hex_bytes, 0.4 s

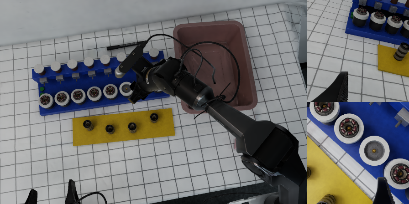R -38 816 316, -34 90 26, 62 0 79, 38. L -257 809 20, -12 37 92, 96 -21 21, 100. Camera 953, 0 95 30, 100 0 0

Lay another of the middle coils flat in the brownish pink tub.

9C35EBB1084F83E7699D7800800800800800800000
